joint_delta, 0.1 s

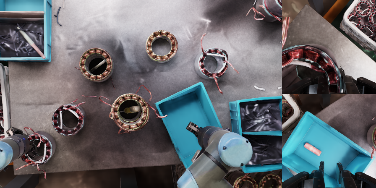R joints 46 -93 110 -107 -90 -11, 419 -525 207, 0 0 -100, 53 85 0, 26. L joints 42 -85 129 -134 -91 0, 376 84 47, 0 1 -100, 74 67 0, 23. Camera 560 -254 1158, -1 -8 -100, 0 -100 8

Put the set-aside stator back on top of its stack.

R500500500500500500501 L500493496505500500477
